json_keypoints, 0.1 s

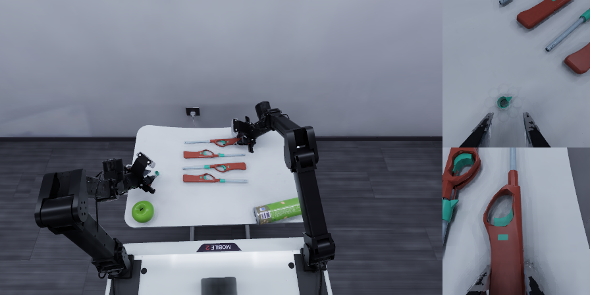R 497 -93 14, 0 72 -70, 100 0 1, 30. L 331 252 56, 53 -45 -71, -64 -77 0, 26. Camera -96 -13 996, 50 -1 -87, -4 -100 -1
{"right": {"points": [496.8, -178.9, 97.1, 472.4, -92.7, 13.5, 522.1, -92.6, 13.9]}, "left": {"points": [266.5, 306.5, 141.3, 315.8, 234.4, 55.8, 345.6, 269.8, 55.7]}}

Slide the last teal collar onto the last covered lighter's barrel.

{"right": {"points": [496.7, -178.9, 97.2, 479.2, -92.7, 13.6, 515.2, -92.6, 13.9]}, "left": {"points": [262.6, 309.9, 134.6, 316.2, 240.0, 49.8, 344.4, 277.3, 49.7]}}
